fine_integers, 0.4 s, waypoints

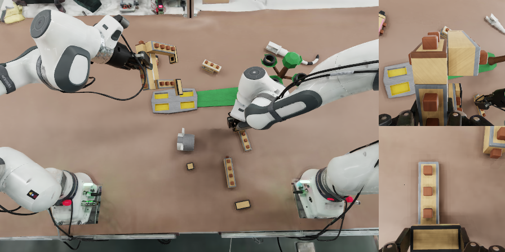R 261 -214 46, -20 -5 -98, -23 97 0, 63. L 379 172 361, 23 -50 -84, -12 -87 49, 31. Camera -94 18 1032, 35 1 -94, -1 -100 -1
26131,-21395,4589,3365,-29143,362,6290,37916,17248,36095,25974,-765,3460,3141

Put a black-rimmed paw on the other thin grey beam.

26284,-20741,4474,3186,-29208,228,2292,37930,17250,36101,25893,-786,3392,42
